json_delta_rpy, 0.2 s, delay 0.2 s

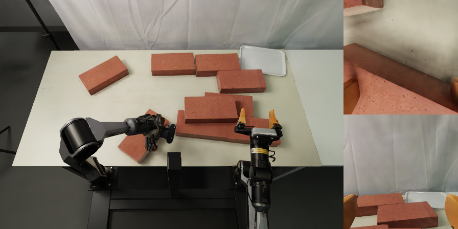R 180 -316 257, 99 -11 9, -11 -99 -3, 100. L 183 69 45, 21 -7 -98, -94 26 -22, 100. Camera -177 -5 952, 46 1 -89, -1 -100 -1

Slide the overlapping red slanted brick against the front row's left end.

{"left": {"position": {"x": 10.5, "y": 5.1, "z": 1.6}, "rotation": {"roll": 1.1, "pitch": -1.2, "yaw": -8.3}}}
